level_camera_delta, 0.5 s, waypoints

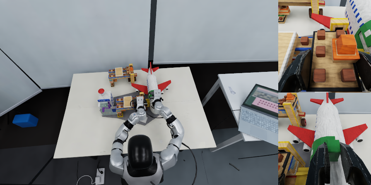R 99 943 572, -8 38 92, 100 1 8, 18. L -14 981 527, -5 47 88, 100 -3 8, 63. Camera 1153, -2 85 52, 100 2 0

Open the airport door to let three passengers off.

R500500500500500500486 L501508498497500501487
